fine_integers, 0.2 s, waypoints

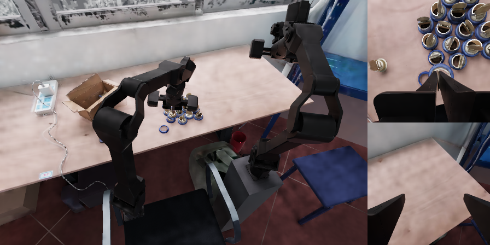R 315 -387 270, 68 -32 -66, -44 -90 -2, 86. L 310 17 102, 35 5 -94, -30 -94 -16, 2. Camera -214 121 658, 61 -18 -77, -29 -96 0
31517,-38656,27025,26439,-6336,12011,8570,31032,1704,10222,-29457,4956,-5129,161

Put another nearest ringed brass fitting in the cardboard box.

31511,-38685,27046,26380,-6398,12016,8600,39367,9019,13363,-29261,-1084,-6302,0
